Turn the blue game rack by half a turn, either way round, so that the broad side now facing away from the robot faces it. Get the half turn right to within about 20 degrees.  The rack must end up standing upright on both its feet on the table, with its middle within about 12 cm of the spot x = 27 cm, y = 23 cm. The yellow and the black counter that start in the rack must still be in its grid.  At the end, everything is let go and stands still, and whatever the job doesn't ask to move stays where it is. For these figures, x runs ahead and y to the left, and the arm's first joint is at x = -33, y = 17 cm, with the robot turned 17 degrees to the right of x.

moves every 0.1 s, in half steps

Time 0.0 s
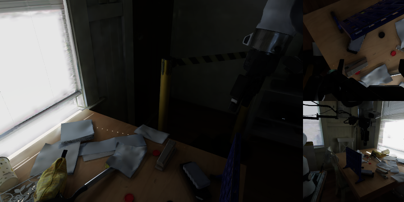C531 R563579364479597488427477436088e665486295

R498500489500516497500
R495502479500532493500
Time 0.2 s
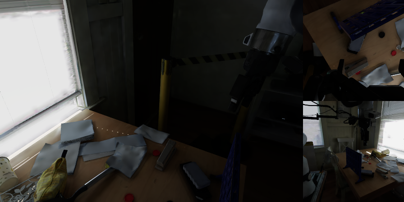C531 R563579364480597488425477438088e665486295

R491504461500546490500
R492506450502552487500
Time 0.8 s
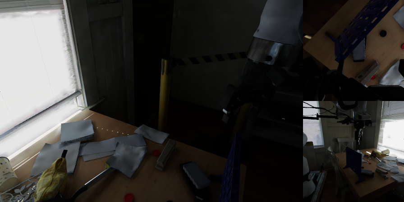C531 R559582351486599492405485471088e664487290

R503516455507560487500
R502518457507560487500
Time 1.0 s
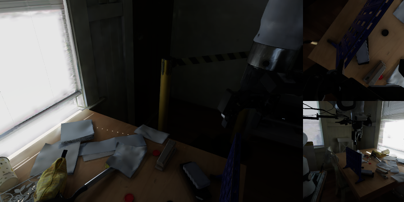C531 R558583346489599494402488485088e664487288

R502522460505558489500
R501524461505558489500
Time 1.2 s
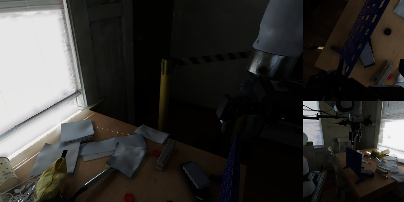C531 R558585342492600496400492499088e663487286

R505518476506542492500
R504518481505540494500
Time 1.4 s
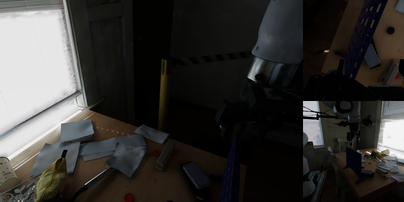C531 R557587339494600497401495509088e663488285

R503518485505538494500
R502520484505538494500
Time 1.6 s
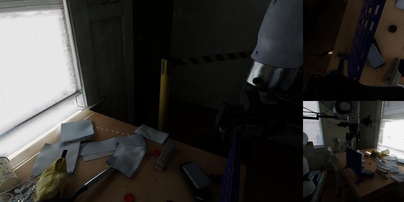C531 R557588337496600498402496518088e662488284

R501514491504528495500
R500514493502524497500
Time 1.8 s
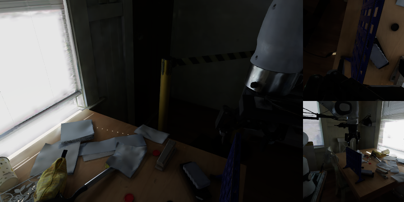C531 R557589336497600499403498524088e662488284

R500514497502522497500
R498516496502524497500
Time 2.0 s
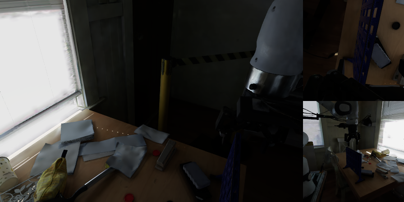C531 R557590335498600499404499528088e661488283

R497518493502522497500
R496518492501522498500
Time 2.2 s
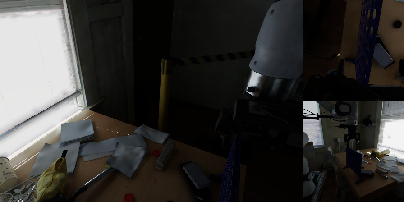C531 R557591334500600500406500533088e660488283

R495518494501522498500
R494514498501516498500
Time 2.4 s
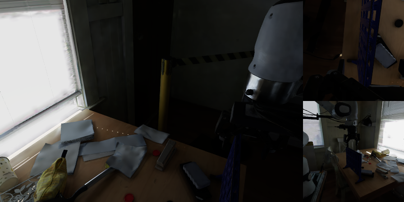C531 R557592333500600500407500537088e660488283

R494510501500512500500
R495506504500508500500
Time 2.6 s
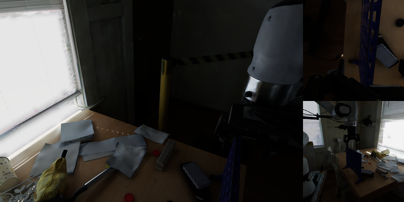C531 R558593333501600500408501539088e659488283

R495502506500506503500
R494502505
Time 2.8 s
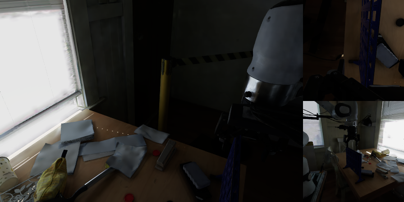C531 R557593333501600500408501539088e659488283

R494500505
R496502502
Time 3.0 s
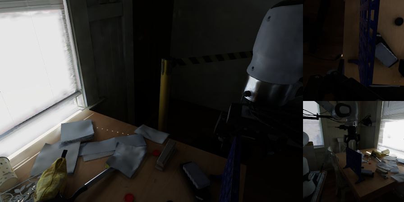C531 R557593334500600500408500540088e659488283

hold
hold
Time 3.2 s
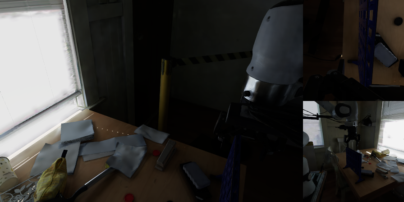C531 R557593334500600500409500541088e659488283

hold
hold
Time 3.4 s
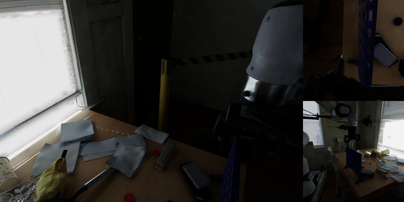C531 R557593334500600500409500541088e659488283

hold
R500518497500500500491
R498538496500500500491
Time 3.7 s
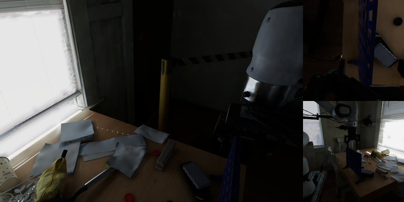C531 R557594333500600500409500541082e659488283

R498554496501500498480
R500562497500500497487
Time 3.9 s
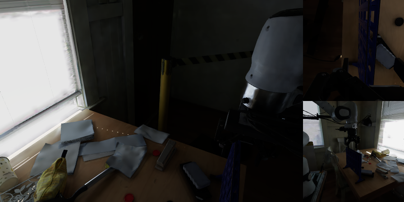C531 R557598333500600501409499541071e657488283

R498552499498500499479
R497540500498500499489
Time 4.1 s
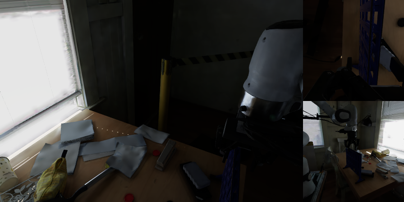C531 R557602333500600500409500541061e656487285

R496524502498500499460
R497512500498498499460
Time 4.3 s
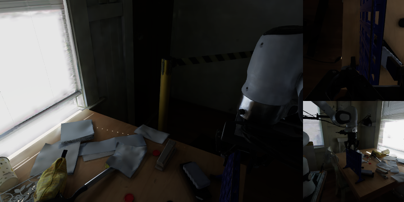C531 R557604333500600500409500542051e655487286

R497504500500498500460
R497502500500498500460
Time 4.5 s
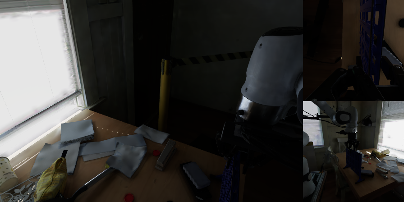C531 R557604333500600500409500542032e654487286

R497500500501498498462
R500500500501498498472
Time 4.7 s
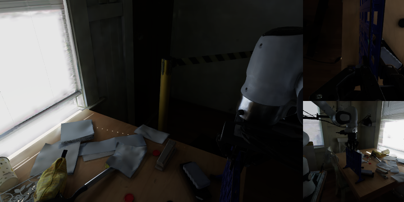C531 R557604333500600500409500542018e654487286

R500500500501498498481
R500500500501498498482
R500500500501498498482
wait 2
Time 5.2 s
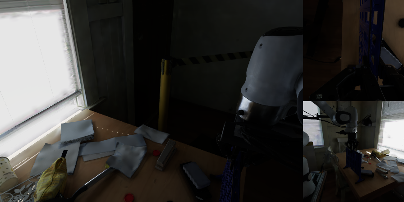C531 R556604333500600500409500541017e654487286

hold
hold
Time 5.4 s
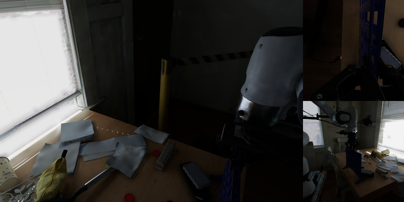C531 R557604333500600500409500541017e654487286

R500490500
R500480500
R500456500
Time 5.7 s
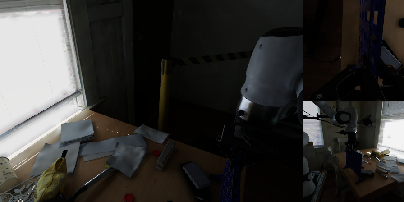C531 R556604333500600501409500540017e654487286

R500430500
R500408500
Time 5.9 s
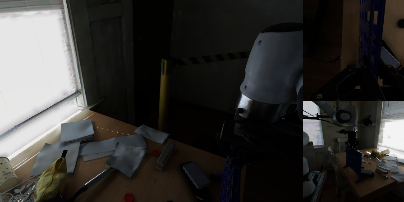C531 R556601333501600500408501540017e655487286

R503394502
R508388503
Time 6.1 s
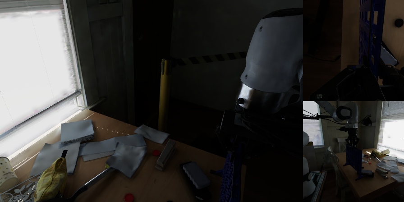C531 R555595333501600500409501540017e656487284

R512388501
R513416499
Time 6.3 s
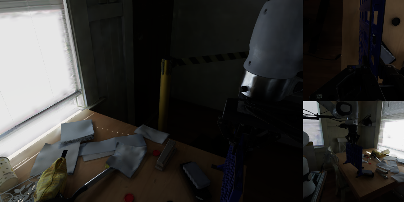C531 R555589333501600501409501541017e658488283

R512442497
R512466497
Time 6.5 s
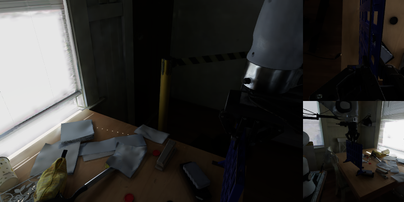C531 R555586334501600501409500541017e659488282

R512476497
R512478497
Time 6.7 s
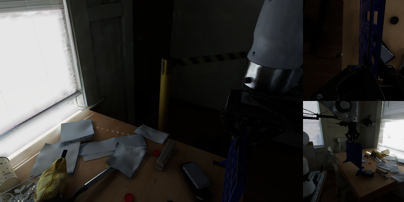C531 R556585333501600501409501541017e660488281

R510480497
R505484496
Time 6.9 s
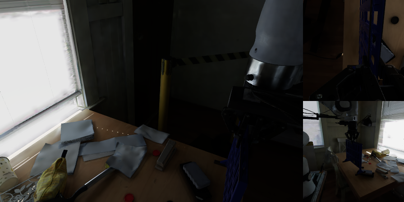C531 R556584333501600501409501541017e661488281

R502490497
R500496497
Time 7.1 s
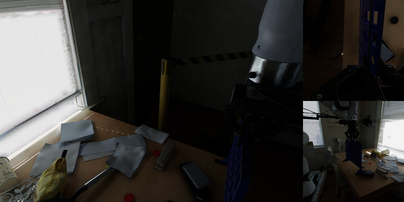C531 R557583333501600501409500541017e661489280

hold
R498504499
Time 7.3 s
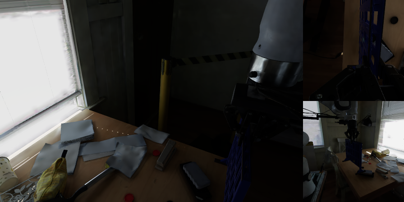C531 R557582333500600501409500541017e662489280

R498504499
R498504499
R498504499
R498504499
R498504499
R498504499
R498504499
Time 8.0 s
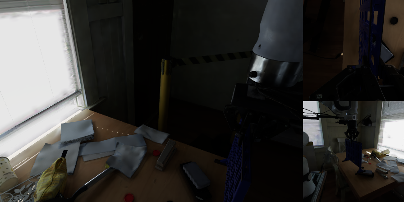C531 R557582333500600501409500541017e662489280

R500504500
hold
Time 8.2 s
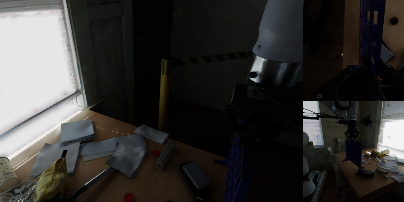C531 R557583333500600500409500541017e662489280

hold
hold
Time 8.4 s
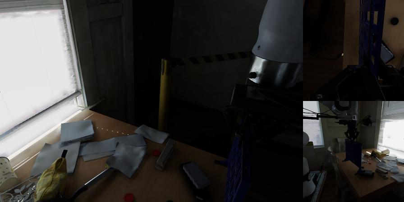C531 R557583333501600500409501541017e661489280

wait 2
R480500518500484500490
R461500533500466500490
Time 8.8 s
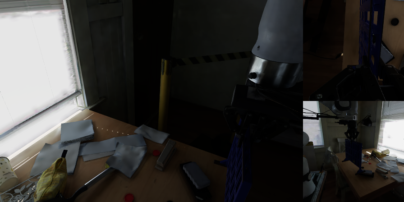C531 R557583333501600500408501539017e661489280

R440500553500458500490
R419500570502456501490
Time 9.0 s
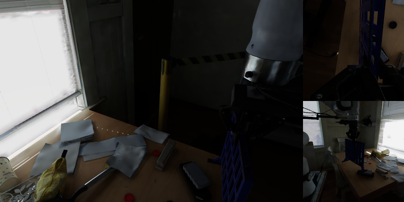C531 R554583336500600500404501527017e658487284

R415500572500460500490
R410502576500460500490
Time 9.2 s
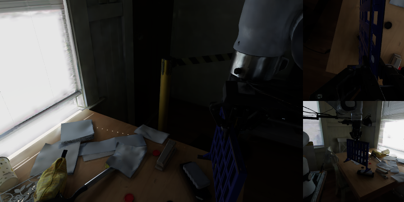C531 R549583340500600499401500517017e654486290

R406502575500460500490
R407500573502460501490
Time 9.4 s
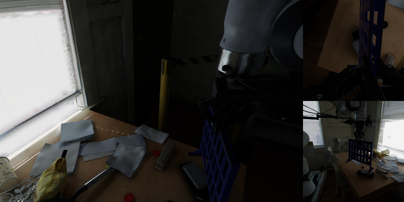C531 R544583345501600499400501507017e649485296

R405500572502460501490
R404500574502458501490
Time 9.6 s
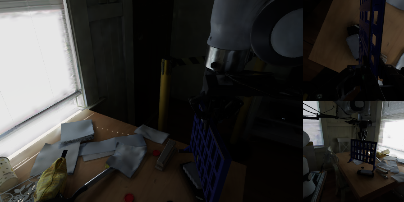C531 R538583350501600499400500497017e644485302

R408498569503462500490
R413498565503456500490
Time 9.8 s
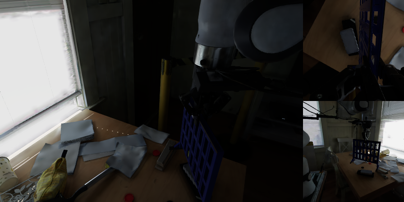C531 R533583355500600499401500487017e639486308

R415498562503450500490
R438498544503428500490
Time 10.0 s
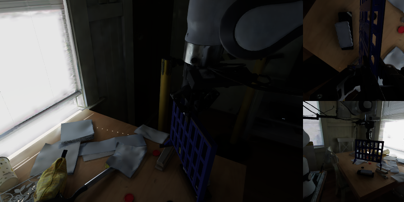C531 R528583359500600499403499474017e635487313

R460496528501410498490
R478496514501384498490
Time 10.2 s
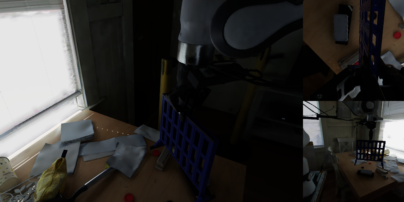C531 R525584360499600499409499459017e633488315

R490492507504368498490
R495490504504356498490
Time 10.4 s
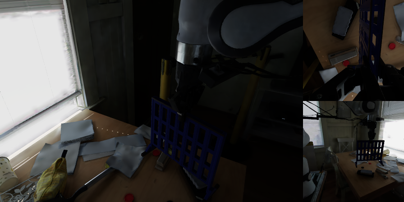C531 R524584361499600498433498426017e632488316

R496490502506350499490
R496492502506348499490
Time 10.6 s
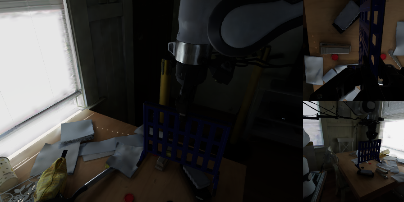C531 R524584361499600498466498406017e632488316

R496492502506346499490
R496492502506348499490
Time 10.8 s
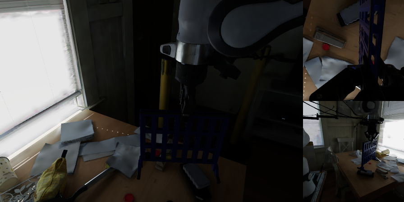C531 R524584361499600499504499400017e632488316

R496492502504348498490
R496492502504364498490
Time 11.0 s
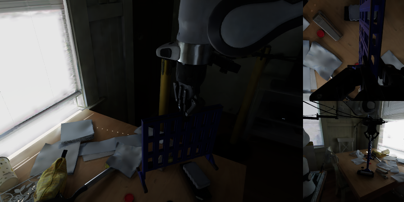C531 R525584361499600499541499409017e632488316

R494492501503378500490
R493500503504404501490
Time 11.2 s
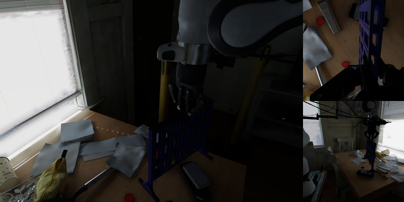C531 R525584361499600498566499425017e632488316

R493508503503424500490
R492538501503452500490
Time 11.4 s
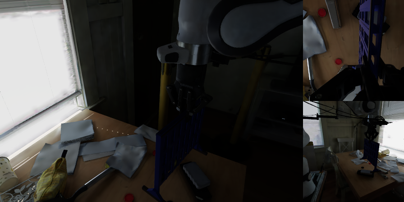C531 R525585361500600498579499438017e632489317

R492562501504474501490
R490564503504488501490
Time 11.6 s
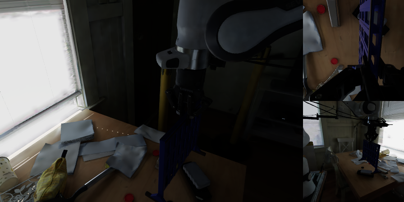C531 R525589361501600497582498443017e631489318

R489566502506494502490
R489556502506496502490
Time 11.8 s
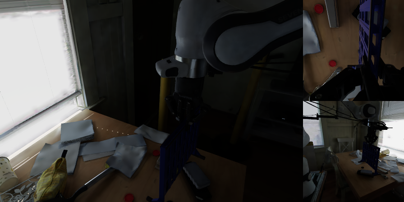C531 R525594361501600497583497444017e630490320

R486546502508496503490
R487538501508496503490
